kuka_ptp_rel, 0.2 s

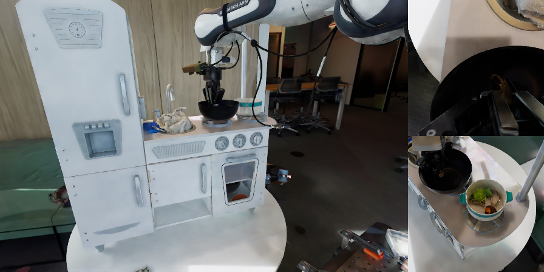R joints 4 26 8 -72 -2 96 101, 673 122 301, -4 1 -100, 100 -1 -4, 13. Camera -5 536 453, 83 -45 -31, -48 -87 -3

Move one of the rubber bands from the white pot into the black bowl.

PTP_REL {A1 -0.02, A2 -0.02, A3 0.03, A4 0.10, A5 -0.01, A6 -0.18, A7 -0.33}
GRIP(29.8)
